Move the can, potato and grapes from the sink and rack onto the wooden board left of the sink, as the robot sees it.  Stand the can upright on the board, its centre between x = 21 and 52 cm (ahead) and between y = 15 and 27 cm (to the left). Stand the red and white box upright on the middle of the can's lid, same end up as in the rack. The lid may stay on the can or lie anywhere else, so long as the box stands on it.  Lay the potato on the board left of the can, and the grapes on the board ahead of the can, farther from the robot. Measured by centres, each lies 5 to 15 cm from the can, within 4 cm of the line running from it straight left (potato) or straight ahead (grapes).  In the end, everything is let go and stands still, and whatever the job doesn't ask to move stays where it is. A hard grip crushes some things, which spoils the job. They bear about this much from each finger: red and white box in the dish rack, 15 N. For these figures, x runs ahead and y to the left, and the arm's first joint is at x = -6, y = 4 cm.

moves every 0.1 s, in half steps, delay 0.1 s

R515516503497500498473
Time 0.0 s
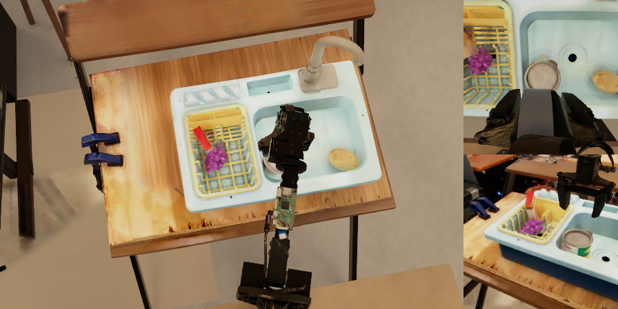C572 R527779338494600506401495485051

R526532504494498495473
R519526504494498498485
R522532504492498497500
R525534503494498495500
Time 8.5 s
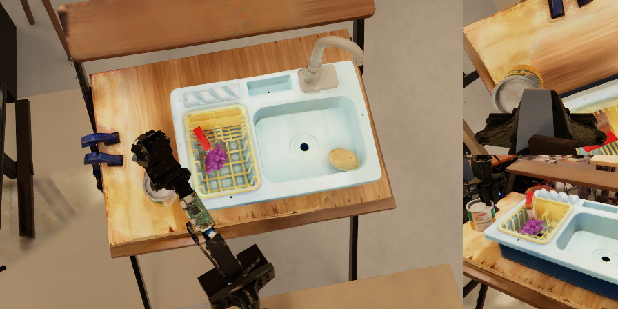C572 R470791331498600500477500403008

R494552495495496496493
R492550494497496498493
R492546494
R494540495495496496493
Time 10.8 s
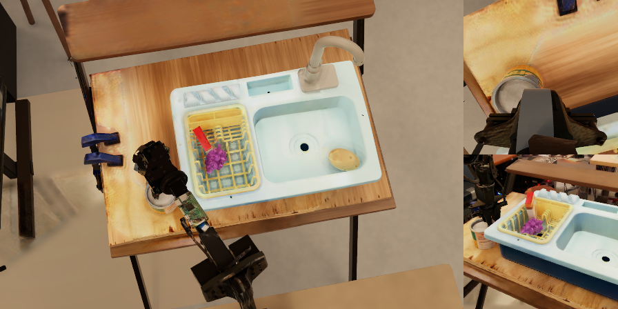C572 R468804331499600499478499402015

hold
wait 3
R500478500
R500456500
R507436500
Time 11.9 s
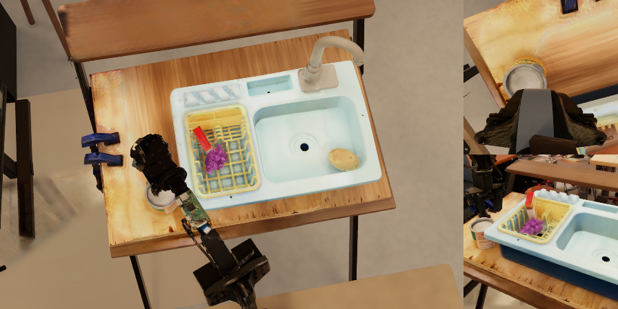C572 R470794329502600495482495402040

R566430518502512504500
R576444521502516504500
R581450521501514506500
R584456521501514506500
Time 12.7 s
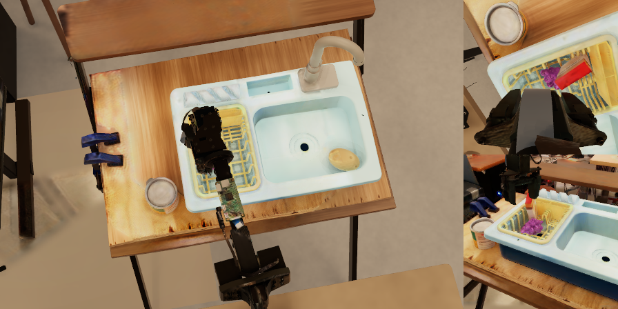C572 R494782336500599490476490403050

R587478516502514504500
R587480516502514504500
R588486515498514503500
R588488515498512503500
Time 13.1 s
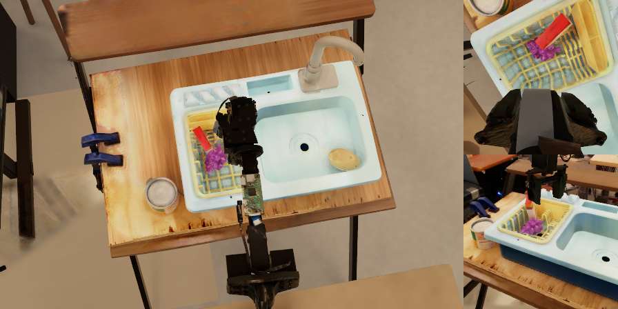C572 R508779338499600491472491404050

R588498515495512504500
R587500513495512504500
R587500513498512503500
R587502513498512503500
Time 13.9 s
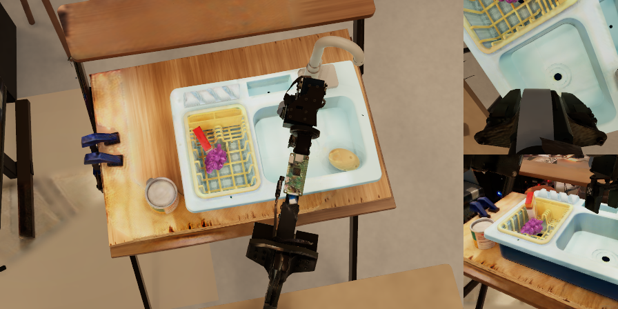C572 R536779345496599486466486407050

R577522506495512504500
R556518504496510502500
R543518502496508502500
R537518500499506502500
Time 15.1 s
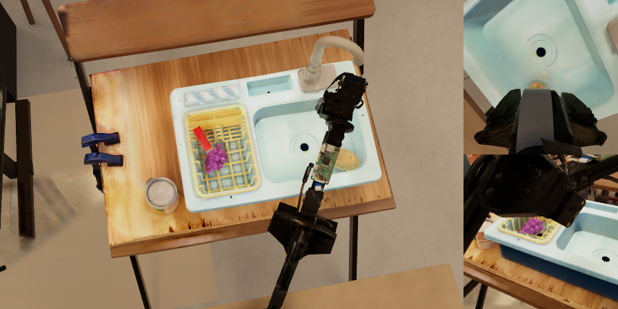C572 R552789348494598482461481410050

R512504497
R511498498
R510498497
R510498497
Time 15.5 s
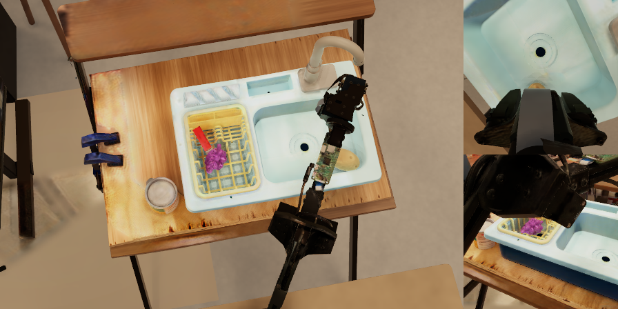C572 R552790348493598482461480410050

R510496497
R510496497
R506498499
hold
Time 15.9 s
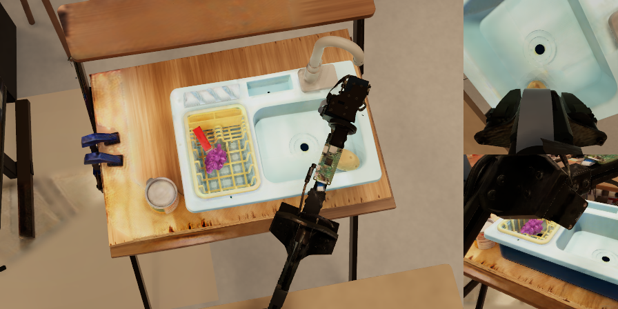C572 R554790348493598482460481411050

hold
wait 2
R515508489496500502500
R532516476489500505500
R534538470489502505500
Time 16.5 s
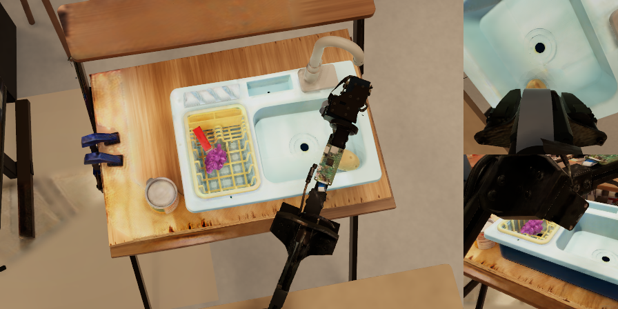C572 R555790347493598482461481410050

R528560468489504505500
R512558474493502503500
R500544483
R497532488
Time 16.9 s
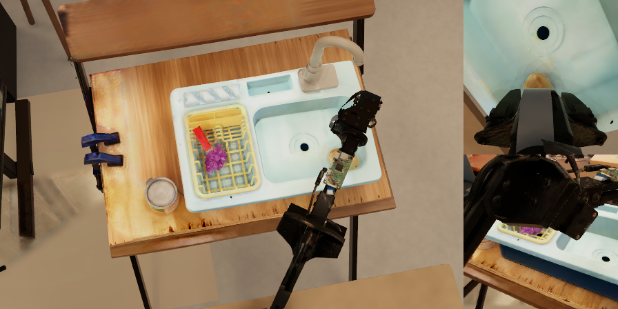C572 R559802342490597476461474412050

R495526489
R496516492
R496506495
R498498499
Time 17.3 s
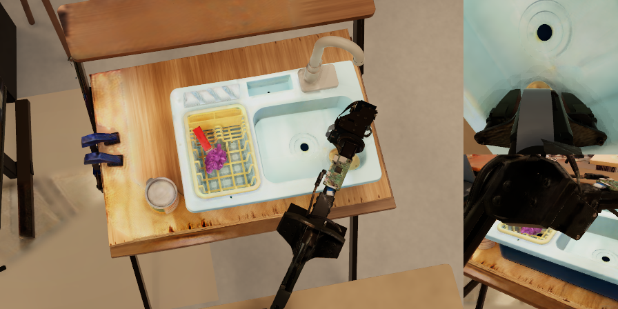C572 R558808341489596475461472412050

R498498499
R498496499501500498460
R498496499500500500460
R498494499500500500460
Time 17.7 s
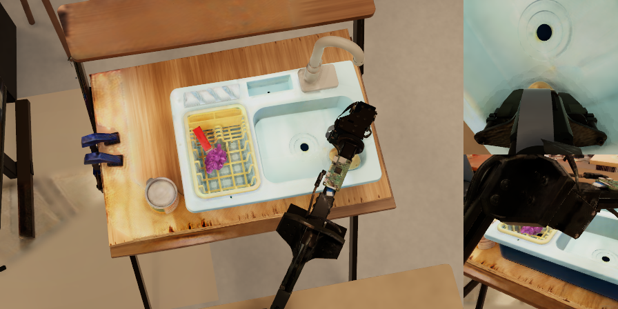C572 R558809341489596475461473412042

R498494499500500500460
R498496499500500500460
R500480503
R503466507
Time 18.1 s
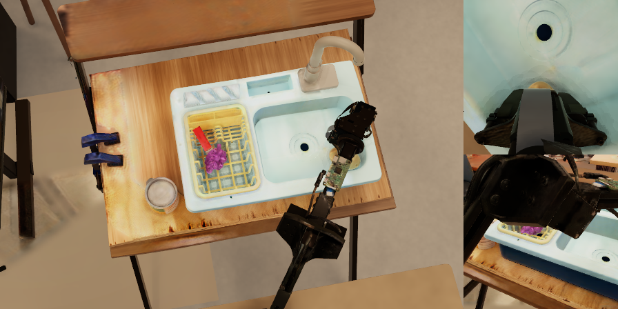C572 R558809340489596475461473412042

R505452511498500499490
R507446515
R506456512
R504472508
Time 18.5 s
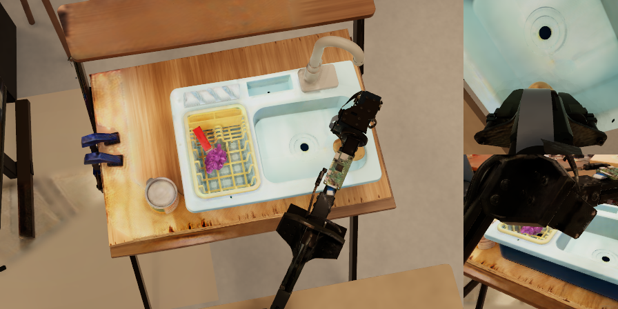C572 R559798343490597477461475412042

R502490504
R500504503
R500508500
R500506500
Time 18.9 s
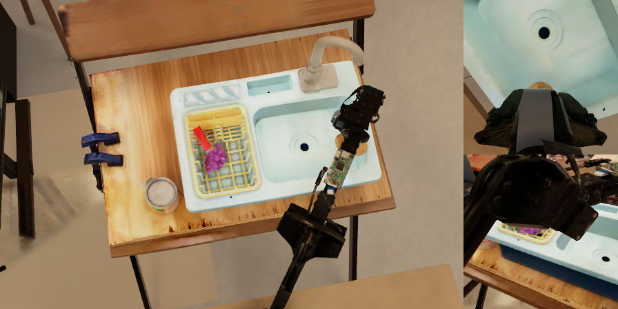C572 R559795343490597477461475411042

R503506500
R500506500
R500504500
hold
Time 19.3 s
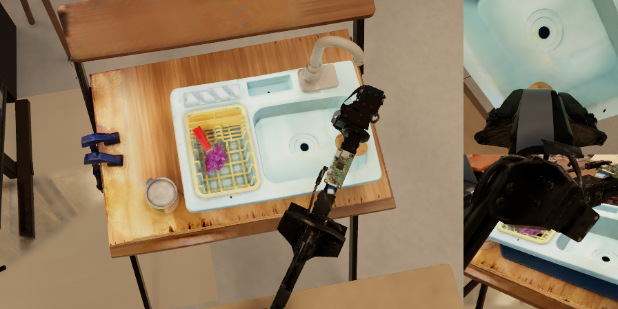C572 R559795343490597477461474412042

hold
hold
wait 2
R494480498
R488458496
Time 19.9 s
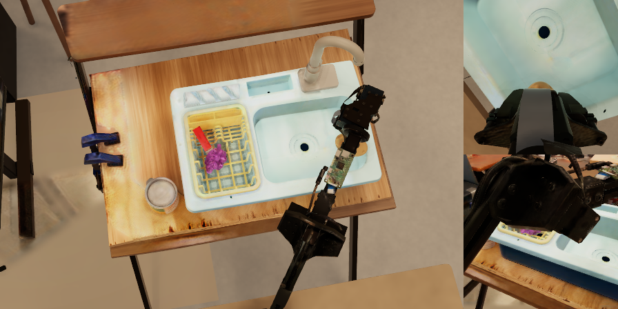C572 R559795343490596476461473412042

R469450492500502500490
R449450488
R433456483
R421460482506500499490
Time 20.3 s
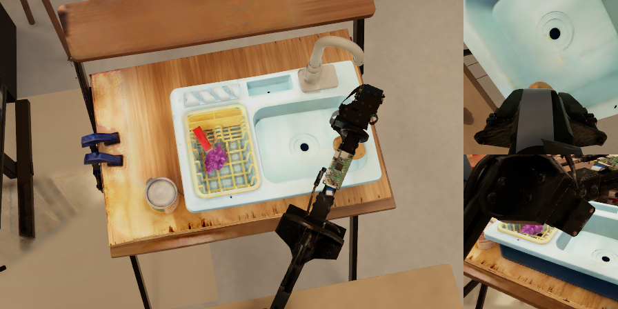C572 R556791340488595471458469415042

R416468483508500499490
R413474487510498500490
R415478485508498499490
R416482483508498499490
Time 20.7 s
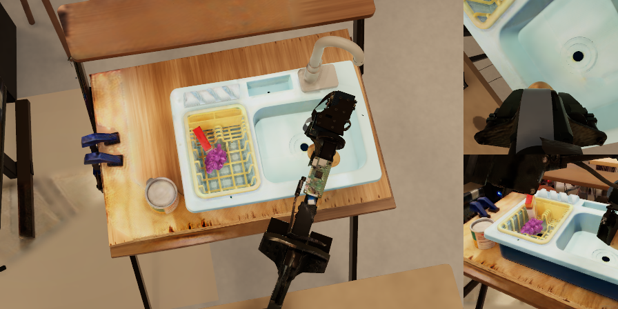C572 R543788335488595471456468416042

R414482482508498499490
R414482482509498501490
R414484482509498501490
R414484482507498500490
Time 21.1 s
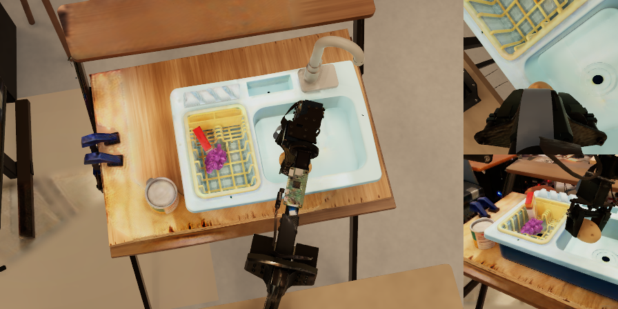C572 R529788332488595471454469417042

R413486484507498500490
R413486484509498501490
R413488484508498503490
R413488484506498502490
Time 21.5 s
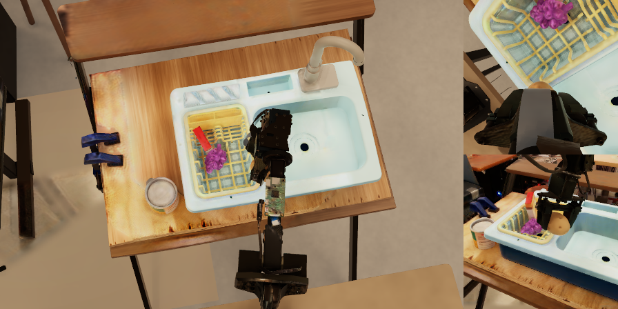C572 R515788328488595472452470418042

R412488485506498502490
R410490484506496502490
R411490483508496503490
R411490483508496503490
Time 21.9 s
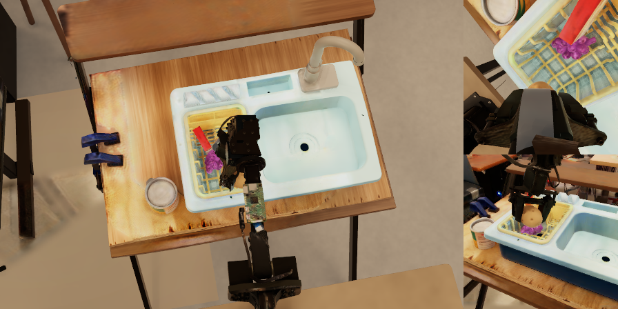C572 R501787326488595473450470419042

R412490485506498502490
R410492484505498504490
R409492486506496505490
R411494487505496504490
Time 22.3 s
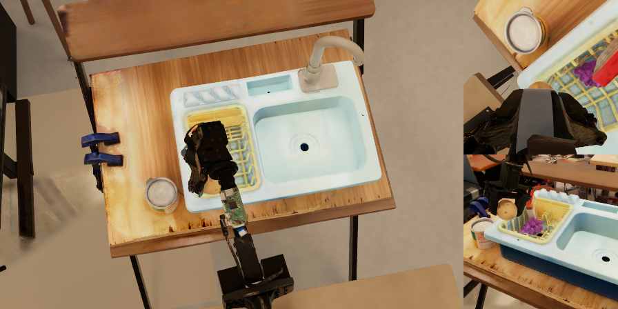C572 R487787324488596474448471420042

R410494491505498504490
R410496491
R411504490502498504490
R409504489
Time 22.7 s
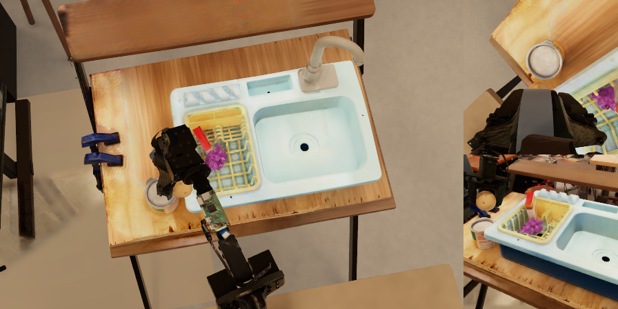C572 R473785323487596477447473420042

R411510487500498503490
R411514487
R416530486500498503490
R422542485
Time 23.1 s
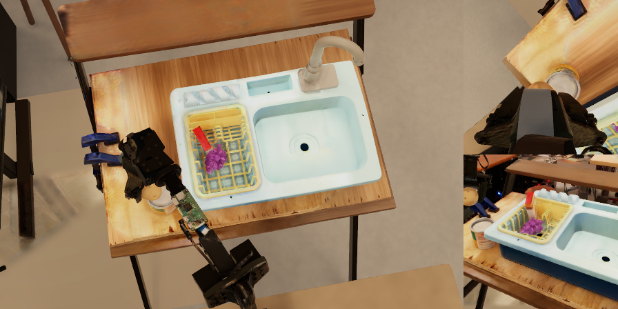C572 R459787322486596477446474420042

R439556485
R449564488
R468570489
R481566489
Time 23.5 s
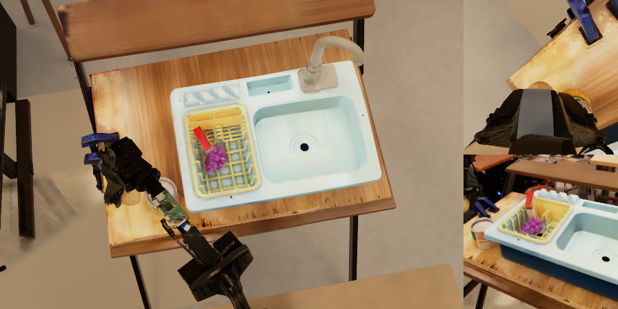C572 R449796322485597479447474419042

R491552489
R491542491
R490536493
R493532493
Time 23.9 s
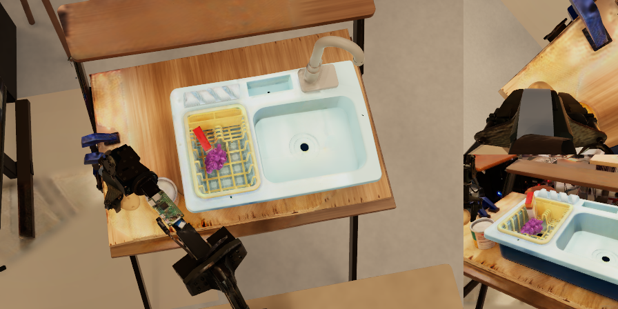C572 R448805322485597479445474421042

R493528490
R493522493
R495520494
R493520493
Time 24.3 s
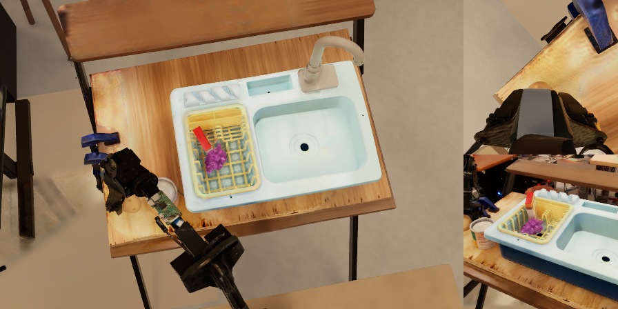C572 R448810321486597478445474421042

R493520493
R493520493
R494514491
R494508491
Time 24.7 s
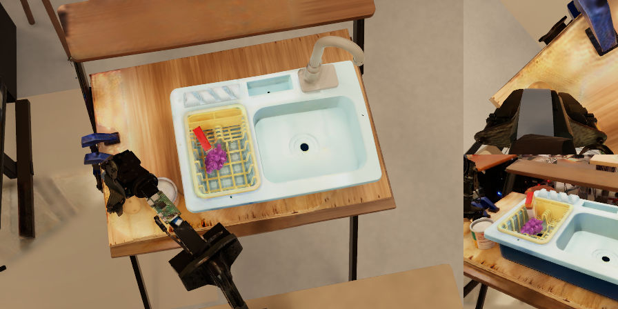C572 R448812321486597478445474421042

R495504494
R495504494
R495504494
R494502495
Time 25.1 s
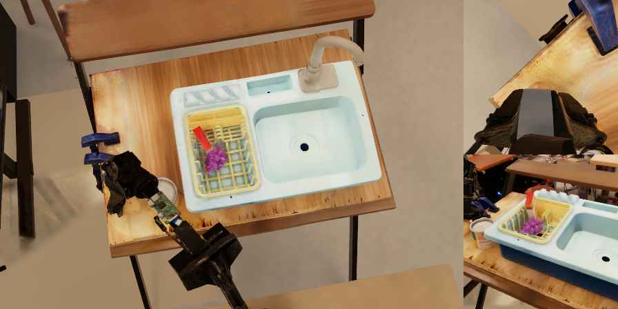C572 R448813321485596478445474421042

R495500496
R497502498
hold
hold
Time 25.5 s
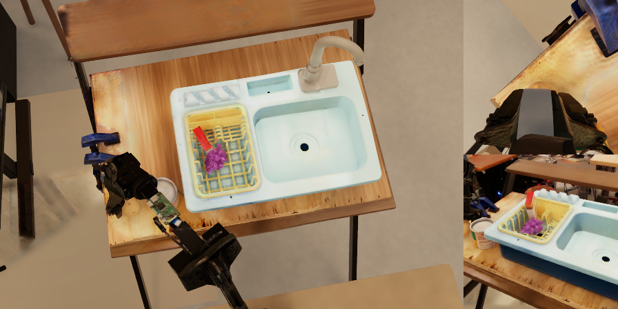C572 R447813321485596478446473420042

hold
R500500500500502500514
R500500500500502500510
R500500500500502500509
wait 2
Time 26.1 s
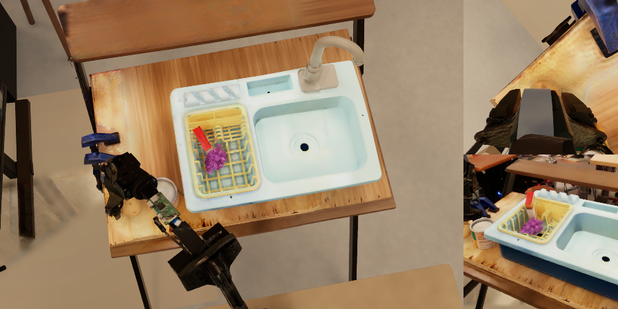C572 R447813321485596478446473420050

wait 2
R504478505
R507456510
R511434515
R517422525
R528416533506504502486
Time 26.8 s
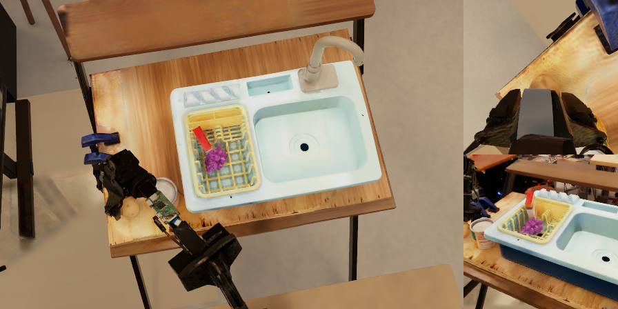C572 R448809320487596474447471420050

R537416537509508501486
R553428543516518499492
R560434546524524495500
R569438545525526493500
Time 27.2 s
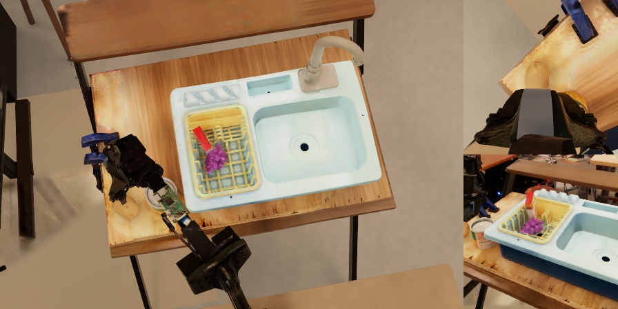C572 R453798325486597479443475422037

R571444542522524494500
R575450542522526494500
R578458542522526494500
R579458540521526495500
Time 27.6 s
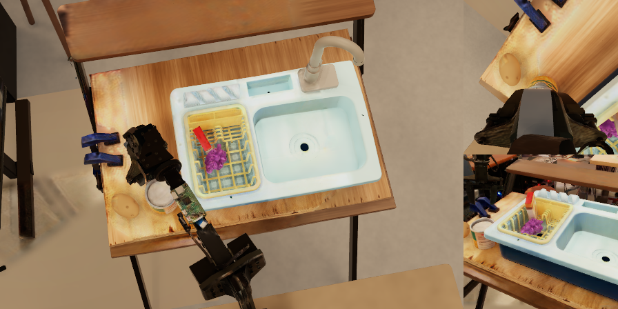C572 R464790332489599493432487428037

R579458540519526494500
R576460538519524494500
R570464533516520495500
R556468528515516496500
